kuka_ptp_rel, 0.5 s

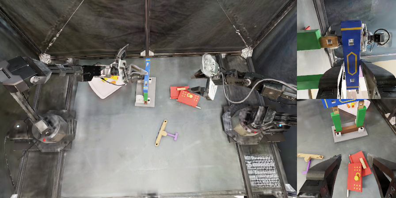R joints -33 -36 52 26 25 -32, 147 -178 202, 25 73 -64, 94 -33 0, 49. L joints 45 16 36 -123 67 59, 198 18 191, -12 -99 3, -1 4 100, 30. Camera -171 24 869, 35 -2 -94, -4 -100 1

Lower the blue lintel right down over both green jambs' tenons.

R: GRIP(50.2)
L: PTP_REL {A1 0.02, A2 2.12, A3 0.17, A4 -0.71, A5 1.27, A6 2.04}
L: GRIP(0.0)
